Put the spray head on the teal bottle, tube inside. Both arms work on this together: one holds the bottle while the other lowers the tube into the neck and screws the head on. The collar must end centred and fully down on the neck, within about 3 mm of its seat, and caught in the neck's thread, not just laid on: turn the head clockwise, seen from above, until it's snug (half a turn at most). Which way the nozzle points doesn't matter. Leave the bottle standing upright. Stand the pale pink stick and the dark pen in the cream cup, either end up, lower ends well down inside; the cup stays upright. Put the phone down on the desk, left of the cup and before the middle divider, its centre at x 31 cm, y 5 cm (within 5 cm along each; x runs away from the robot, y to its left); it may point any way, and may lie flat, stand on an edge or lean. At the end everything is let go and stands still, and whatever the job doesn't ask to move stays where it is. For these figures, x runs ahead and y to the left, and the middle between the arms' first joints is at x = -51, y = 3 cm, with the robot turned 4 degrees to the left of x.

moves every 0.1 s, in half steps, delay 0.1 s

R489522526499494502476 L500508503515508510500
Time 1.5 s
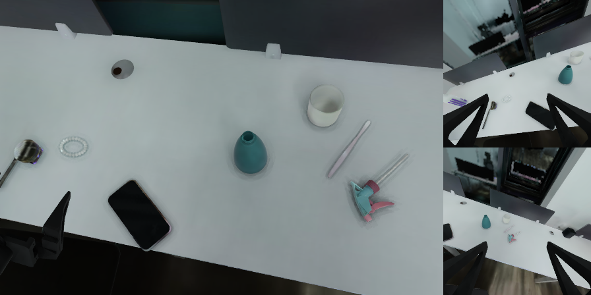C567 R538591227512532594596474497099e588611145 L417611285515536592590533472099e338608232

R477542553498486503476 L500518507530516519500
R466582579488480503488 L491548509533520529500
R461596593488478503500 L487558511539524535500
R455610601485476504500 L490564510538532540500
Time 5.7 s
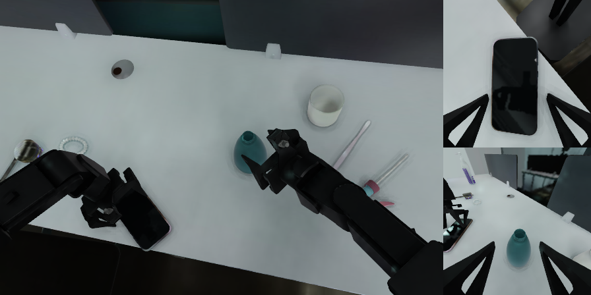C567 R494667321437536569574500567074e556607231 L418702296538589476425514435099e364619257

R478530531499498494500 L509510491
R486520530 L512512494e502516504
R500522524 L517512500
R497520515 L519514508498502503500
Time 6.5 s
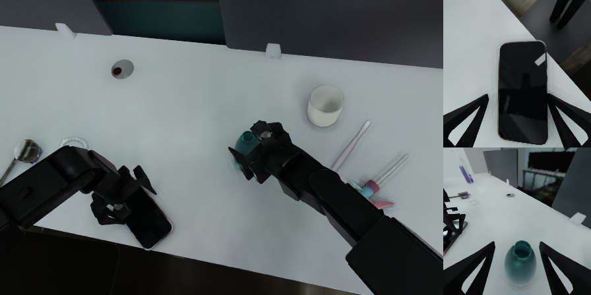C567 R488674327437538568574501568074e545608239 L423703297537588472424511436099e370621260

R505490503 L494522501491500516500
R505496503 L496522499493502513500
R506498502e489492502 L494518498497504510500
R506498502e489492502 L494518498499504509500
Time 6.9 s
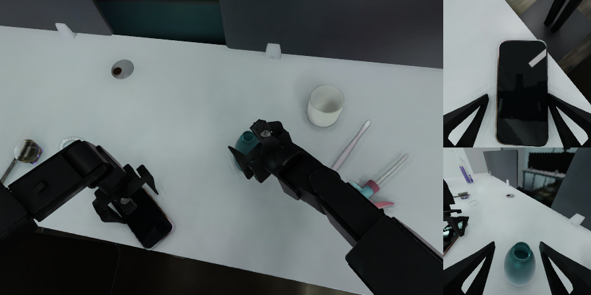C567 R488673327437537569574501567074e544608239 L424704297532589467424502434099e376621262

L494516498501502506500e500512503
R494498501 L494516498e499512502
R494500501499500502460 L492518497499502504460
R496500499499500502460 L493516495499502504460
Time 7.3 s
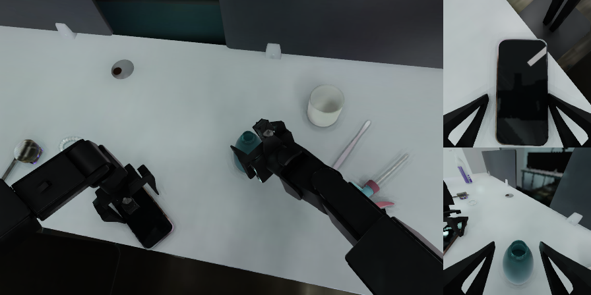C567 R489673327438538569574500567067e544607239 L423704298530589466424501435093e377621263

R500502500500500500460 L495516497500502503460
R500500500500500500462 L495514497500502503460
R500502500500500500474 L495514497500502503460
R500502500500500500477 L495514497
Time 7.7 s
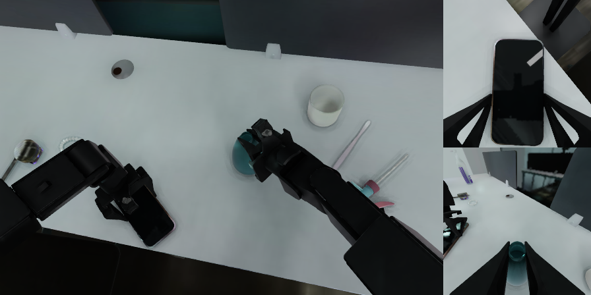C567 R489673327438537569574500567024e543607239 L423704298530589466424501435086e377621263

R500502500500500500477 L495514497
R500502500500500500477 L495514497
L493514495
L495514497
L495514497
L493516495
L493514495
L493514495
L495514497
L495514497
R499486494 L495504494499496504490
R500470490 L495492494499492504490
R493446468 L497474493499478502490
R490430446 L498458496498464499490
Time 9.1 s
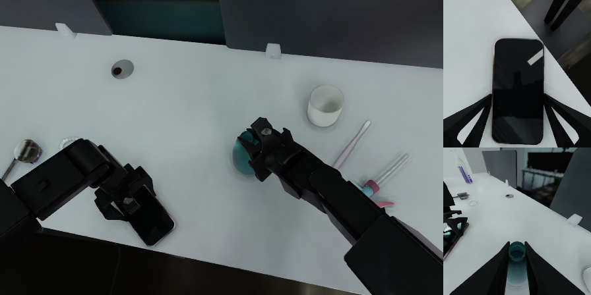C567 R488670327438538569574499567024e544604238 L423704297529590469428499431086e375621262

R481434406 L497450500501448496490
R489446381 L497450505502436497490e452452468
R477480356495496504490 L479462509503430502490e456430461
R469504350495494504490e557484445 L461468497502436514490
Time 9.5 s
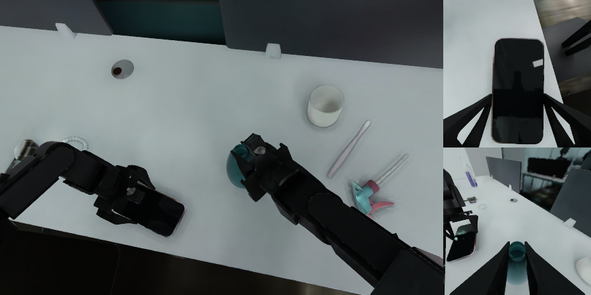C567 R485658311440537571575497566024e549593229 L427696298544588483464500407086e366619258

R468534359493492503490e549508466 L483480478498438503490
R471538376497494508490 L496492468496442502490e433498457
R475544408497494505490 L501502461496444499490e426524459
R481550427493494503490 L511500464497442490490
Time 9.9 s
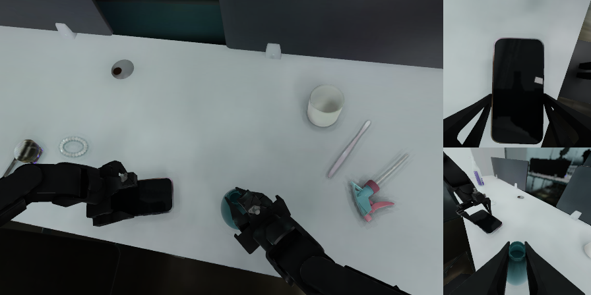C567 R481662290439536571575498566024e555591223 L421693300540591509517502402086e356611250

R496546460 L517510463496446495490
R496534475 L521514464498450496490e472534487
R497520488 L519520467498452496490e480544498
R498514489 L519526467497456493490
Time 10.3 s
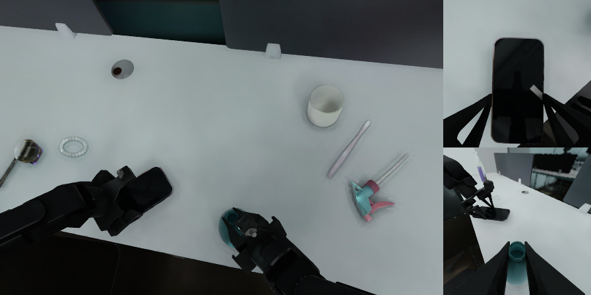C567 R480669284439538570575500566024e555594225 L421696299533590528562502421086e349616246

R500508490 L519524474500468497490
R499504492 L524514483501478496490
R499504492 L526512484501488496490
R499502492 L522512486500496497490e504524508
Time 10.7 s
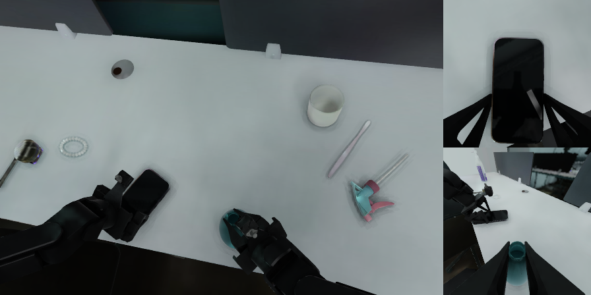C567 R480670284439538569575500566024e555595225 L420702297524590535581501442086e349622248

R497502493 L518504488e499520504
R498500496 L519500494502504497490
R501500498502500501532 L513496495504506498515
R501500498502500501532 L513496495504506498515
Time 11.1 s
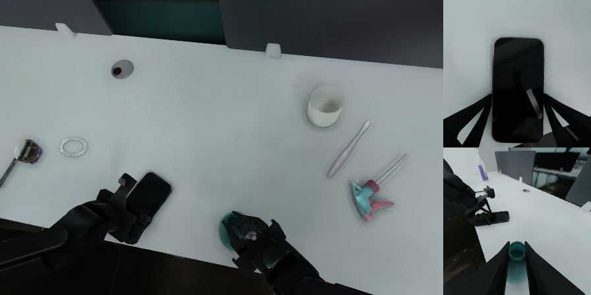C567 R480671283438538569574500567026e555596226 L421704296524591535583499445086e349625249

R503500500500500500527 L513494495501504498513
R503500500500500500507 L512496494
L512496494
L512498494
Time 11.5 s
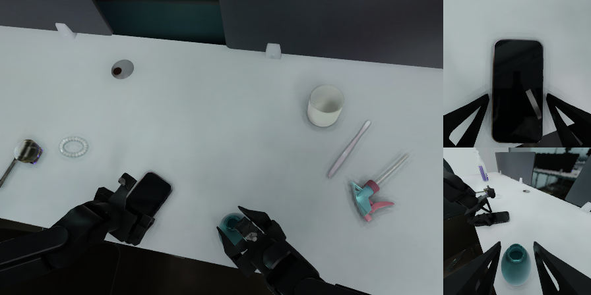C567 R480671283438537569574500567054e555596226 L421704296524590536583500444098e349625249

L510498493
L506498495
hold
hold
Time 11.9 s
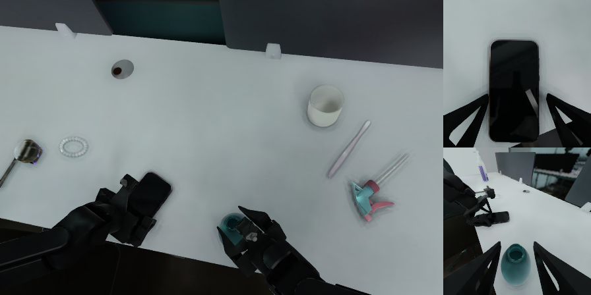C567 R480671283438537569574500567054e556596225 L423704295525590535582499443098e349625249

hold
R513488485 L498480496503502500500
R528478471 L496460492504502498500
R548470460500498497500 L489442477518500488500
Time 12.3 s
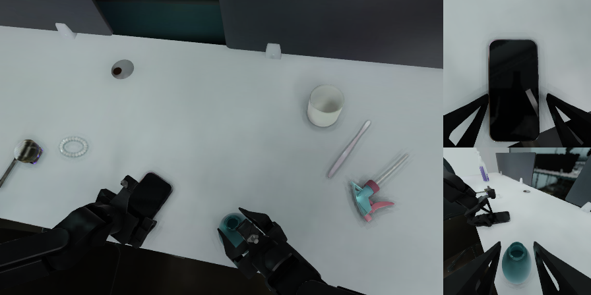C567 R481671281437537568574501567054e557595223 L423703294526590535581499442098e348625248

R557458462502496494500 L478430469530498479500
R574470482500488486500 L472460446532500476500
R586488500499478477500 L476480444539500474500
R621504554502476462500 L485516442525502479500
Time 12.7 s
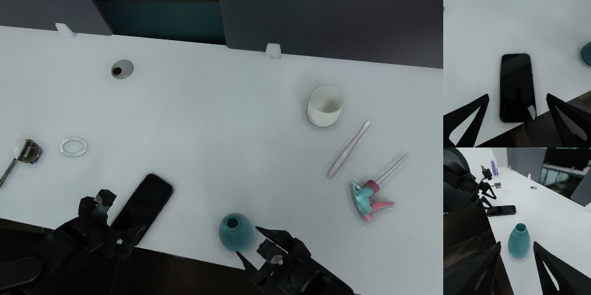C567 R490667270431544558564498577054e566591211 L421691290538573556582501442098e338625239

R639510587505470452500 L487534453515500486500
R651514608507468449500e479496526 L490534483507498493500
R649514611508464444500e462504554 L495538494
R638514616507464446487 L489522505
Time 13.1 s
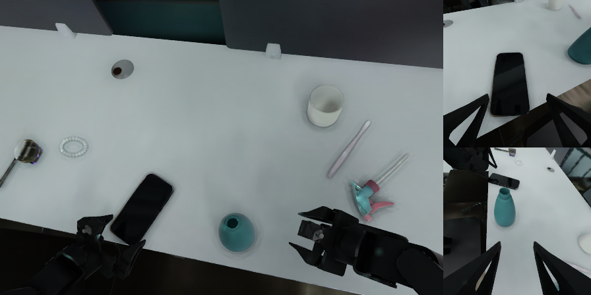C567 R515672278434567535533483593054e566590209 L421695283546562563581499441098e333631235

R629520609504462446487 L487514505
R624514608506460447493 L490508507
R621512606504460449500 L488508506
R613514600503460451500 L488508506
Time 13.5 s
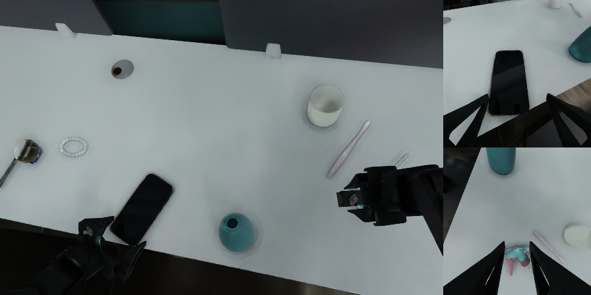C567 R543680293456589514489479597041e554595225 L421696283546562563581499441098e334632235

R612520595503458448500 L488508506
R606528578500462448500 L491506506
R598530565500466451500 L493502503
R567524548502472462500 L496502502
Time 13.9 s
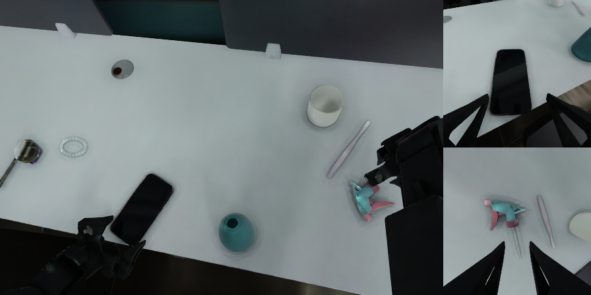C567 R565686307486599503453491588041e540608242 L420697283546563563581499442098e334632235

R539520535504482473500
R507510522503488485500
R486508510503494492500
R480502508
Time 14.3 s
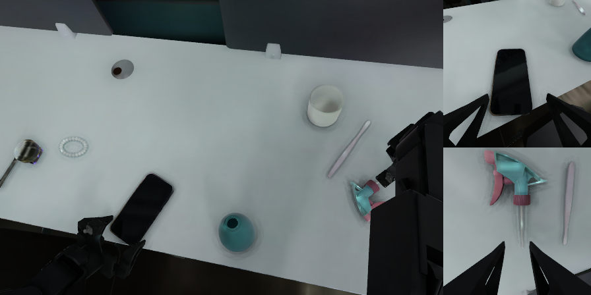C567 R574692311502600503443499582041e536618246 L419697283545563563582500442098e334632235

R476500503
R486492510
R485490511
R486490510
R486490510
R486490510
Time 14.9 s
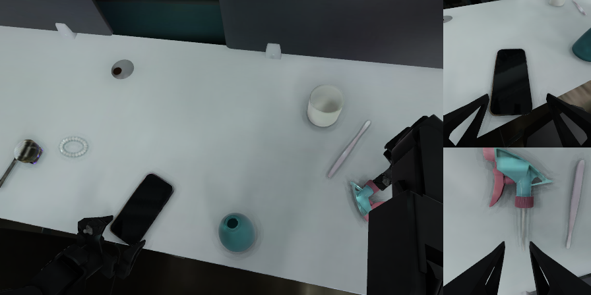C567 R573694310503600502442500581041e536618246 L419697283545563563582500442098e334632235

R489492509
R494494505
R498496503
hold
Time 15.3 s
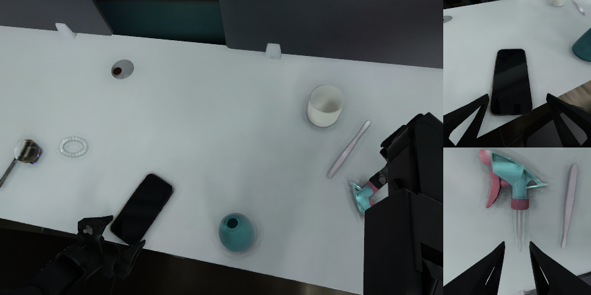C567 R572693311503600502441500580041e535617247 L419697283545563563582500442098e334632235

hold
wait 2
R490502493 L503506502505498506500
R482504487 L505512506508496513500
R466508476 L522520496505502513500
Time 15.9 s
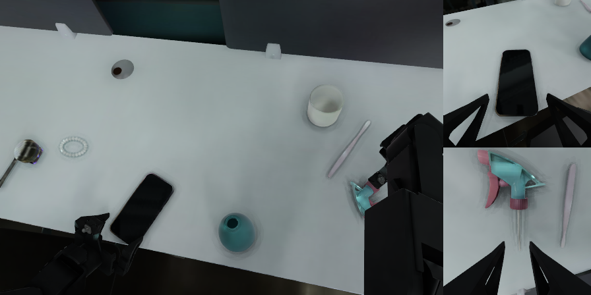C567 R571693311504600503441500581041e535615246 L418697285541562567583505445098e335633236

R462514468 L527520497507502515500
R456518461495498504500 L519518494503500512500
R457518460495498504500 L521514491501502508500
R470522463495500504500 L508506496e504516505
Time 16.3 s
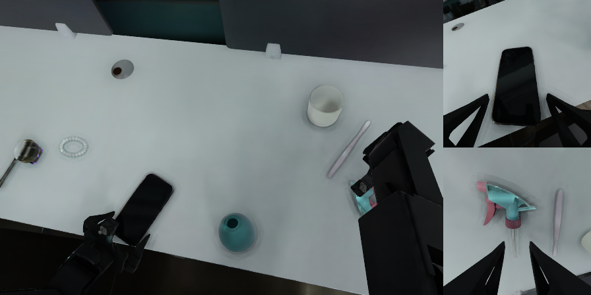C567 R562694308505600504440500580041e535608244 L420701287533562572584516448098e341634243

R479524468497500505500 L503504495e491514491
R491528474 L489500505
R498526479 L476500513500500497500
R503526485 L471502516496496492500
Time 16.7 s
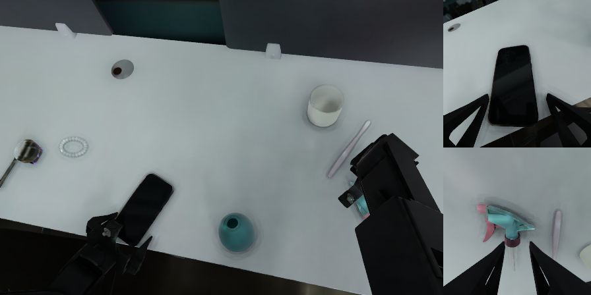C567 R557697304504600503439500579041e536605243 L421702286535562570582516444098e341636243

R504532488 L470506518493494490500
R505534486 L478508514492494487500
R506534485 L483510510489494485500
R507534483495502504500 L487510508491494489500
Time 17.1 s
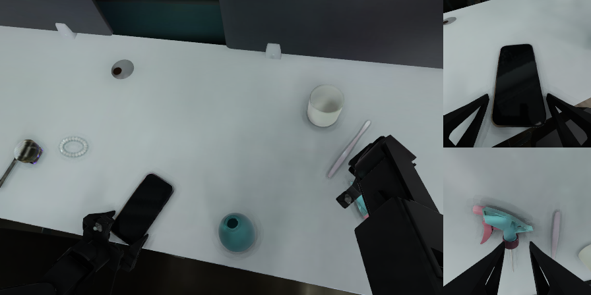C567 R556698304504600505439499579041e536606243 L418703288541562567582506444098e336636238

R507532483495502504500 L487506508496494492500
R509532484 L489506505496496495500
R509532484495502504500 L489506505
R509532484495502504500 L490504503
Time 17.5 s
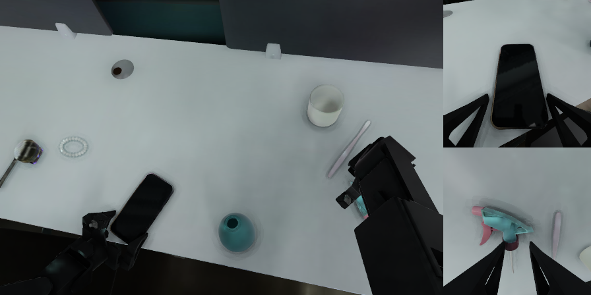C567 R556699304504600505439499579041e536606243 L418704288544562565583501444098e335637236

R509532484 L490504503
R509532484 L490504503497496500460
R509532484 L490504503497496500460
R509532484 L493502503497498500460
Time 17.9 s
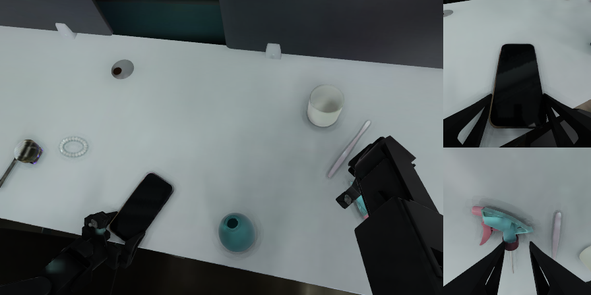C567 R556699304504600505439499579041e536606243 L418704288543562565583500444085e335637236

R509532484 L494502501497498500460
R509532484 L494502501499498502460
R509532484
R509532484
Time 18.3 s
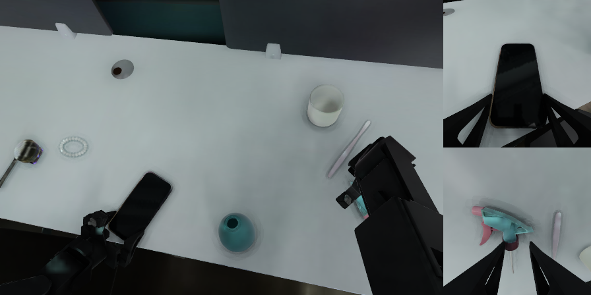C567 R556699304504600505439499579041e536606243 L417704289543562566584500445085e335637236

R509532484
R509532484
R509532484
R509532484
R509532484
R509532484
R511530481496504502500 L505482506
R512526477494504501500 L512462511
R511526471492506504500 L537452534
R512524469492506504500 L565446554506506495490
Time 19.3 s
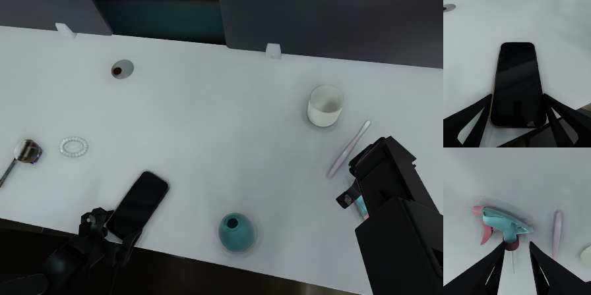C567 R556699304504600505440499580041e536606243 L416703290539566564585501447085e336636238

R511522471493506503500 L602450588509508494490
R511518474493504503500 L617456608509508494490
R511514481 L625464621509506494490
R515512486 L618466624509502494490
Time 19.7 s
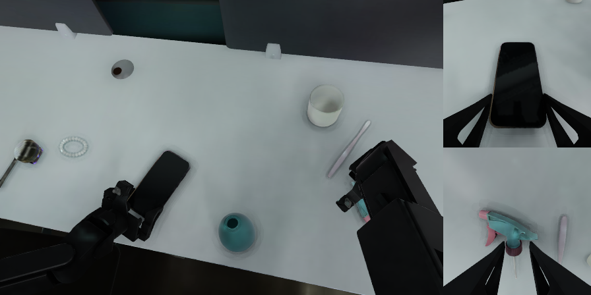C567 R556700302503600502441500581041e537606242 L432701304541567562583500445085e349636249

R515514486 L615466629511502495490
R515514486 L617466628508502496490
R515512486 L617466628508500496490
R514512488 L616462630509500494490e635510542
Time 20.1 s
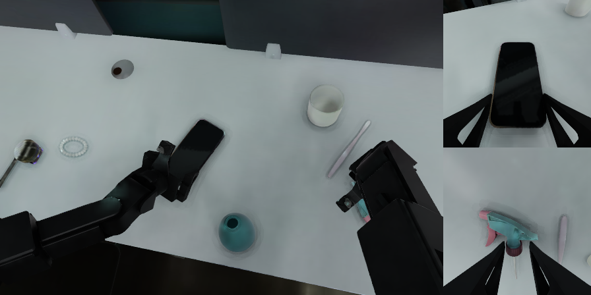C567 R556700302503600502442500581041e537606242 L453701326542567561582500443085e372638262

R510512490 L608468624509500494490e639514533
R505510493 L599480620509498494490
R502508494 L578498600507496497490
R502504497 L562506586507494497490
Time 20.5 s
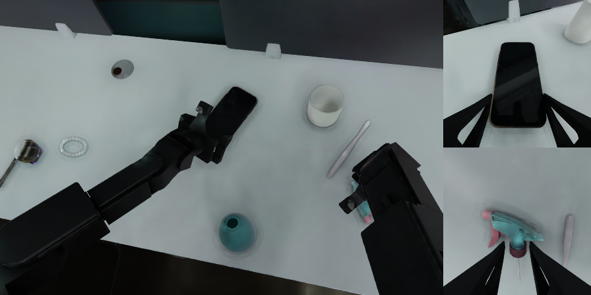C567 R558701300502600501443500582041e538607242 L473700347545565561580500441085e398641268

L537508561504496498490
L520506544504494498490
L511500525504498498490
R500500500 L500500500500500500490
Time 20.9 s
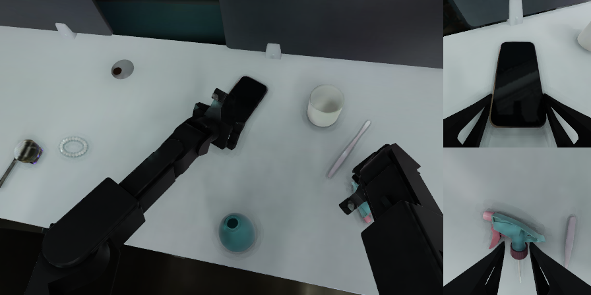C567 R558701300502600501443500582041e538607242 L479704355544565561581500442085e415644268

L500500500500500500490
L515498486500516497490
L512496497
L513494495
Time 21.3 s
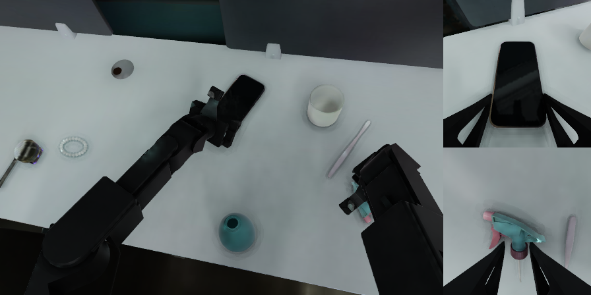C567 R558702300502600501443500582041e538607242 L477704356545566561581499441085e414644268

L515494496
L519494494
L519494494
L517494493
L517494493
L515494496
R499502502 L518492496
R500504503 L517490497
R501506506 L525490496
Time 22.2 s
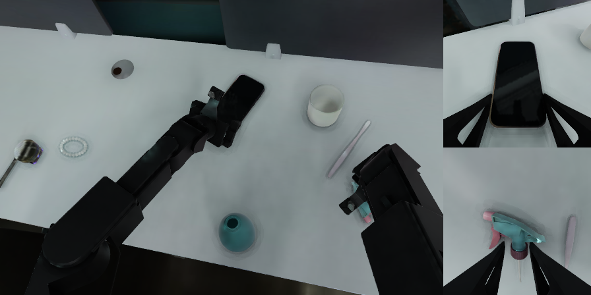C567 R558702300502600501443501582041e538607242 L477704356544566561581500442085e415644268

R500506507 L532488496
R500502510 L534488497
R501496513 L525490503
R499496512 L513494507
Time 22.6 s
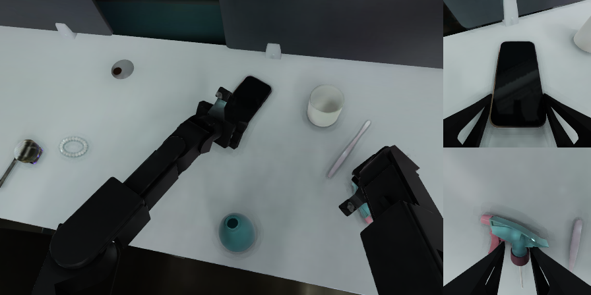C567 R558704299501600500443501582041e538608242 L482704355545566560580500440085e418644267

R499496512 L505498506
R499496509 L502500504
R497494510 L503500502
R500496507 L506498502501500498515
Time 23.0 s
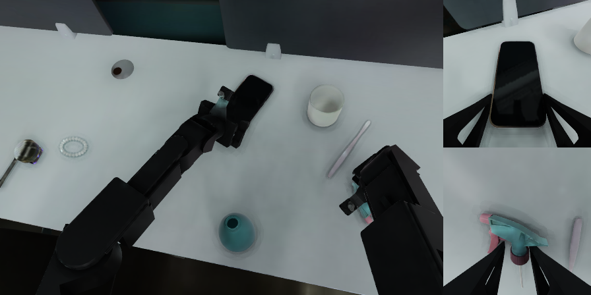C567 R558703300501600500443501582041e538608243 L482704356545566560581500441085e420645267

R501498506 L506496502501500498515
L506496502501500498514
L504496501
L504496501
